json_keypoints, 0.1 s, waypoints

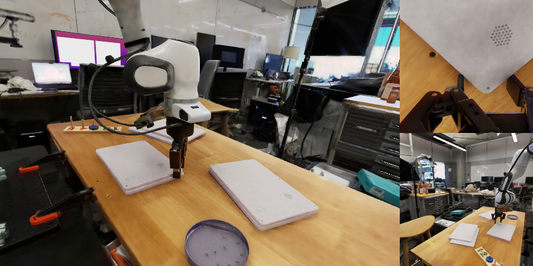R 454 -130 18, 1 -1 -100, 76 65 0, 52. Camera 107 -541 333, 67 66 -34, 72 -69 8
{"arm": {"points": [452.6, -129.1, 137.9, 427.0, -153.8, 17.7, 481.8, -106.9, 18.0]}}

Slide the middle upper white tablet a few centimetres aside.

{"arm": {"points": [434.9, -102.9, 138.3, 407.3, -126.1, 18.4, 462.1, -80.2, 18.2]}}
